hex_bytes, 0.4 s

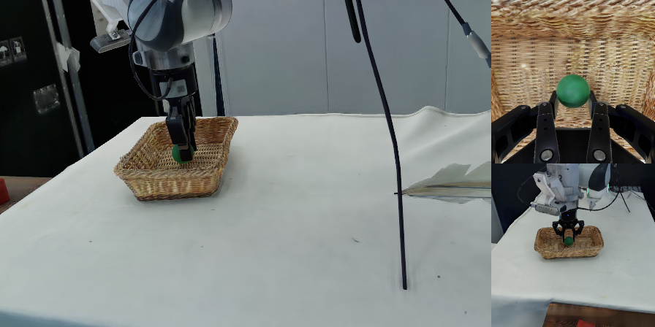R -146 341 936, 3 100 2, 9 -2 100, 43. Camera 388, -4 37 93, 99 10 0

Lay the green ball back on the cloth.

62B6074877FB810806F89
